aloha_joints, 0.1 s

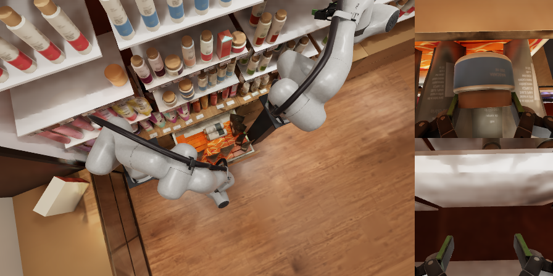R joints -55 -75 -17 -173 41 122 102, 246 -680 393, 85 0 -53, -1 100 -1, 91. L joints -132 68 -1 -100 41 123 11, -196 114 -224, 74 2 -67, -3 100 0, 76. Camera -318 148 1120, 23 -9 -97, -38 -92 -1
[-2.306, 1.192, -0.025, -1.737, 0.709, 2.140, 0.186, 0.83, -0.967, -1.312, -0.290, -3.018, 0.714, 2.124, 1.784, 1.00]

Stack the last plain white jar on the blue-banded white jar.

[-2.296, 1.049, -0.032, -1.860, 0.741, 2.149, 0.209, 0.39, -0.967, -1.312, -0.290, -3.018, 0.714, 2.124, 1.784, 1.00]
